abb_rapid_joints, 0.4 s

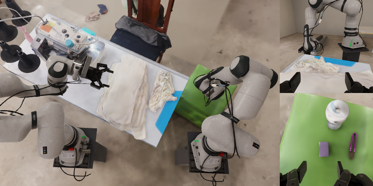R joints -26 68 12 -122 22 206 -27, 472 -546 -227, 25 -8 -97, -31 -95 -1, 64. L joints -83 -64 99 -159 -11 141 114, 325 176 207, -17 -95 -25, -98 17 0, 89. Camera -152 -2 1289, 35 1 -94, 4 -100 0
T_ROB_R: MoveAbsJ [-26.0,68.0,11.7,-121.9,21.9,205.8,-26.8], vmax, fine, tool0;
T_ROB_R: g_MoveTo 63.8;
T_ROB_L: MoveAbsJ [-83.4,-64.3,99.3,-159.0,-11.2,141.1,114.1], vmax, fine, tool0;
T_ROB_L: g_MoveTo 89.2;

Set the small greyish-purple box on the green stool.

T_ROB_R: MoveAbsJ [-25.5,67.2,11.3,-122.6,21.1,205.6,-26.0], vmax, fine, tool0;
T_ROB_R: g_MoveTo 64.3;
T_ROB_L: g_MoveTo 89.1;
